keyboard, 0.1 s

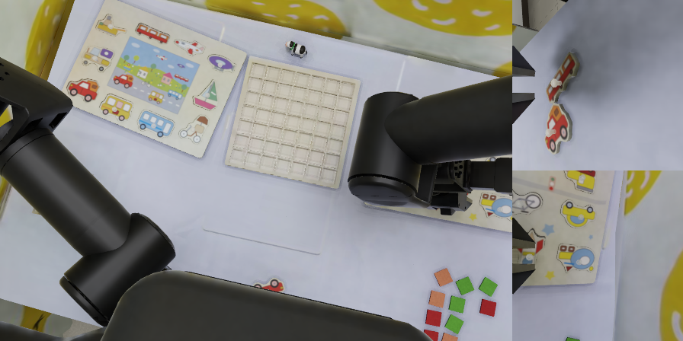R 350 742 77, 62 78 -9, -13 0 -99, 16. L -6 772 -137, 59 75 -29, 44 1 90, 17. Camera 821, 0 99 16, 100 0 0

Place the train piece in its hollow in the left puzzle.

L> a1 f4
